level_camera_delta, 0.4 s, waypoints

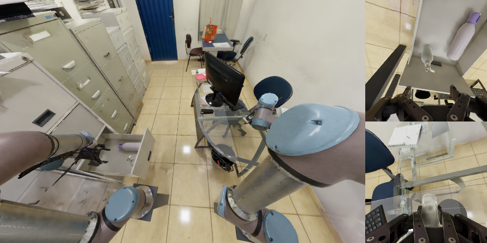R 532 672 478, 31 93 21, -14 27 -95, 37. L -589 741 246, 56 82 12, -21 0 98, 87. Camera 771, -4 80 59, 100 5 0

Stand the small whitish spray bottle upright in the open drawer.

R344526522524515561464 L500500500500500500501
